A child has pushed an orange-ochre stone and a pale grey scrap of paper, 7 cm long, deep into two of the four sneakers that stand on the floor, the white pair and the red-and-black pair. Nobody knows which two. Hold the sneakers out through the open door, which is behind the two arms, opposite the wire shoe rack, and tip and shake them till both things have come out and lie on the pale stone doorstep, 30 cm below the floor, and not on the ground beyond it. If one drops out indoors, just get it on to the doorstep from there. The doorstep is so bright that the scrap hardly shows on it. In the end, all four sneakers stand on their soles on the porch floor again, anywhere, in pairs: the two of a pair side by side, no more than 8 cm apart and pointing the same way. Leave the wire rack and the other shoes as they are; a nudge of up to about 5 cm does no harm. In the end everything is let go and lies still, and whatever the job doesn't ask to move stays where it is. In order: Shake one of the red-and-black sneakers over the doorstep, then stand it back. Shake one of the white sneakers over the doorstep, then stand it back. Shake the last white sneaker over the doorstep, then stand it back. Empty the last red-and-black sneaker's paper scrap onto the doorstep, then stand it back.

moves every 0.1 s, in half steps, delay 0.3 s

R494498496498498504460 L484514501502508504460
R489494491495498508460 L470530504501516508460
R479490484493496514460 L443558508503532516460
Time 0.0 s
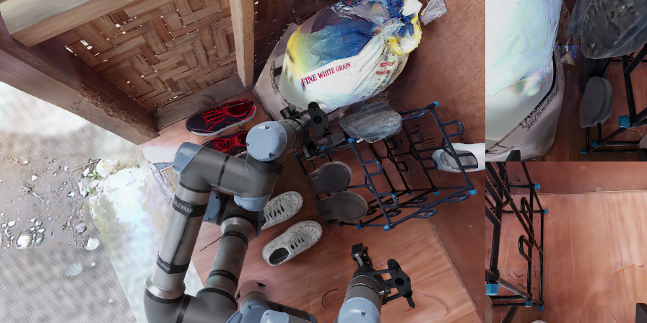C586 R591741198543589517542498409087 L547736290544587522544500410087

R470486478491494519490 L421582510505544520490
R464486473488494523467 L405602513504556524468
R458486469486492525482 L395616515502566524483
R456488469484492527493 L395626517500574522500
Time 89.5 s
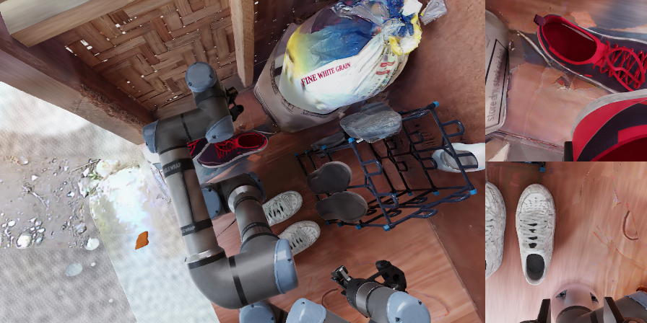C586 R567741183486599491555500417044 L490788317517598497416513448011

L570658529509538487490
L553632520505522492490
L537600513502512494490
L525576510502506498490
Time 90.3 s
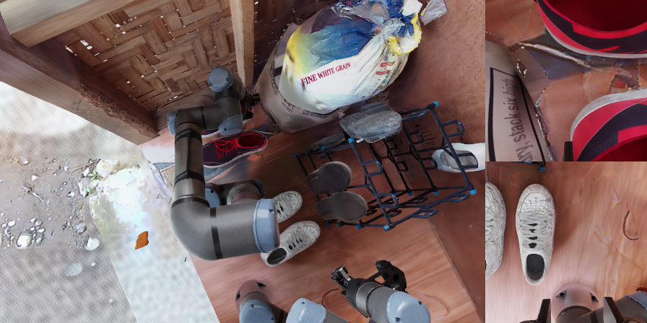C586 R567741183486599491555500417044 L507823326528596495406527482011

L502504500
hold
hold
hold
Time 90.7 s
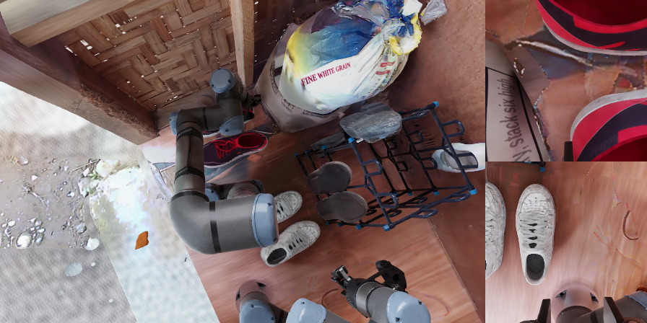C586 R567741183486599491555500417044 L508825326528596495405527482011

L498498500500500500532
L498496500500500500532
L498496500500500500532
L498494500500500500532
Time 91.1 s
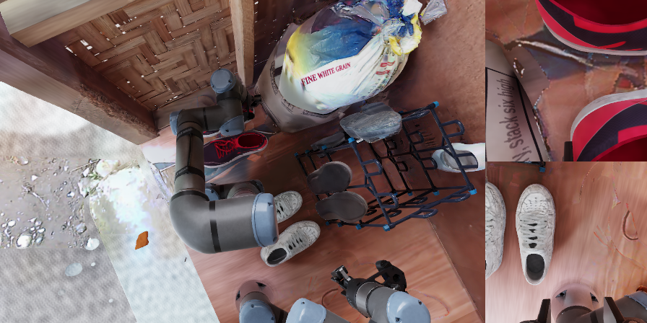C586 R567741183486599491555500417044 L508825326528596495405527482011

L494484502500500500525
L492472503500500500510
L484444505
L477422506
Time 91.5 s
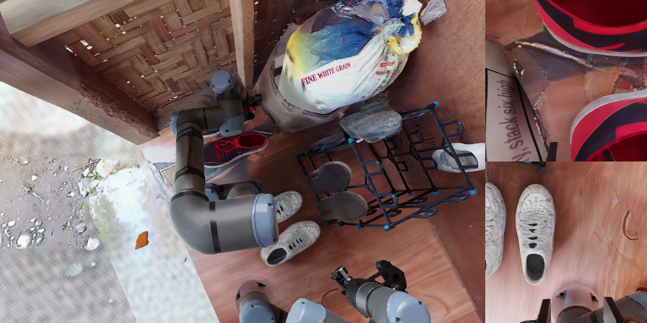C586 R567741183486599491555500417044 L508825326528596495405527482043

L469398508
L463382507
L463376507
L461374507
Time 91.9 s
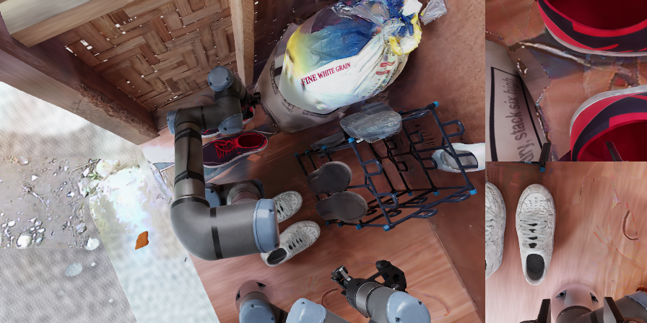C586 R567741183486599491555500417044 L506818326528596495405527482043

L468390506
L471406506
L482436503
L488460503
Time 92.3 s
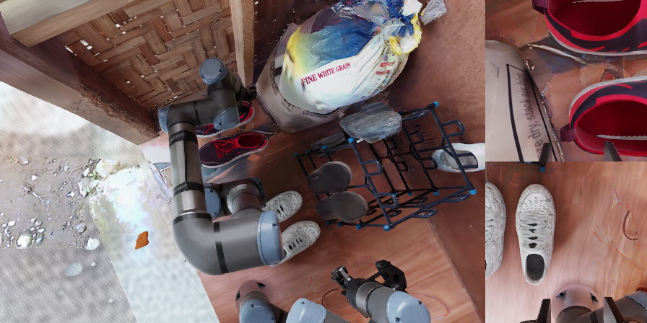C586 R567741183486599491555500417044 L501803327528596495405527482043

L494478502
L496488502
L498494502
L500496502
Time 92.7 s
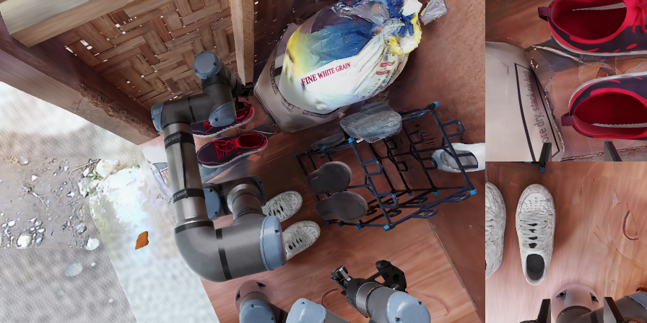C586 R567741183486599491555500417044 L499796327528596495405527482043

hold
hold
hold
hold
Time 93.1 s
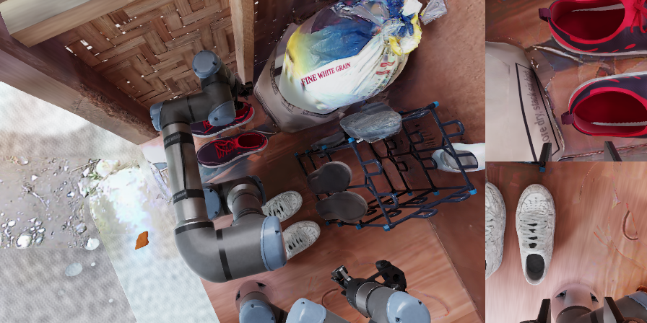C586 R567741183486599491555500417044 L499795327528596495405527482043

hold
hold
hold
hold
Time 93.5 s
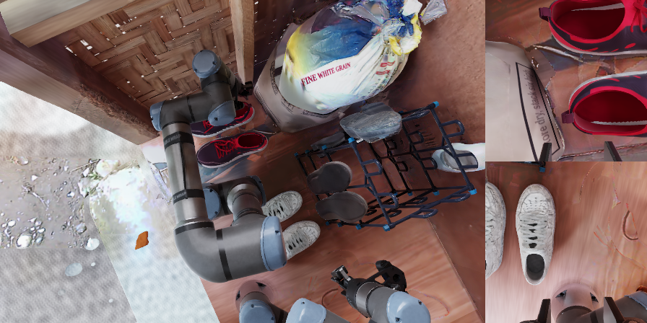C586 R567741183486599491555500417044 L499795327528596495405527482043

hold
hold
hold
hold
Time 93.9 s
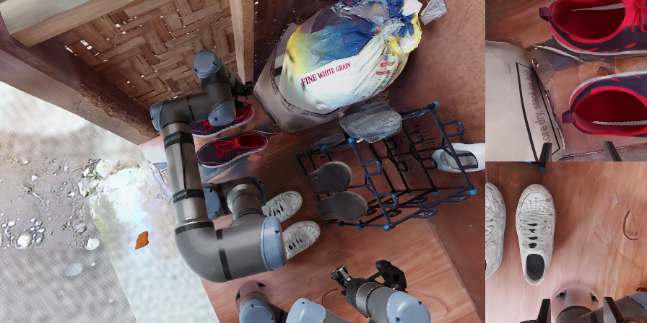C586 R567741183486599491555500417044 L499795328528596495405527482043

hold
hold
hold
hold
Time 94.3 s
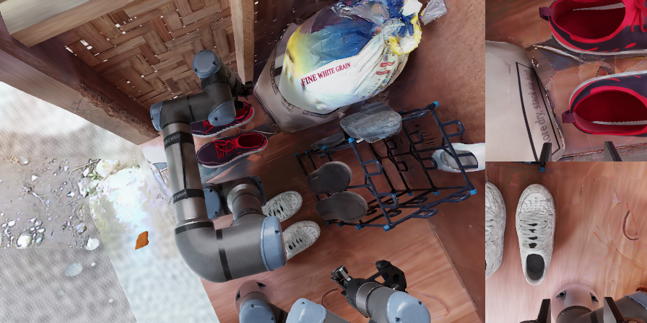C586 R567741183486599491555500417044 L499795328528596495405527482043

done
